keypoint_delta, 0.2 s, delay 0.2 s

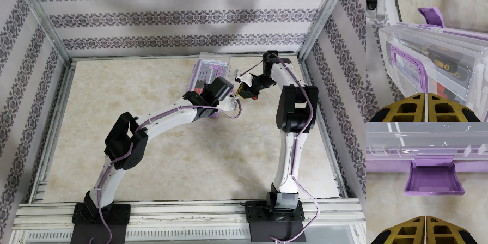R 227 909 658, -59 80 15, 26 2 96, 0. L 100 810 587, 19 63 75, -17 77 -61, 0. Camera 965, -2 87 49, 100 2 0

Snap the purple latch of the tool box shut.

R493501511499500501499500501 L500520499500499501500499501
